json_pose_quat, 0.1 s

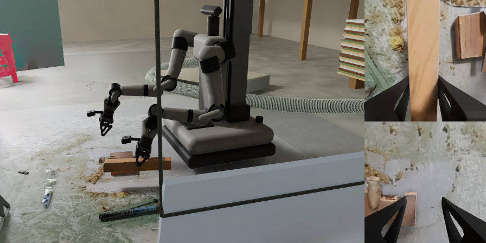R 589 -184 141, 32 -2 -95, -9 -100 0, 63. L 479 196 118, 32 -8 -94, -27 -96 -1, 43. Base. Camera 809 1717 882, -32 -88 -34, -94 34 0
{"right": {"position": [0.589, -0.184, 0.141], "rotation": [0.005, 0.986, -0.044, 0.162], "gripper": 0.063}, "left": {"position": [0.479, 0.196, 0.118], "rotation": [0.019, 0.977, -0.135, 0.165], "gripper": 0.043}, "base": [0.000, 0.000, 0.000]}

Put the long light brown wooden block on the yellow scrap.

{"right": {"position": [0.585, -0.174, 0.139], "rotation": [0.000, 0.985, -0.055, 0.165], "gripper": 0.062}, "left": {"position": [0.481, 0.200, 0.116], "rotation": [0.041, 0.973, -0.143, 0.174], "gripper": 0.000}}
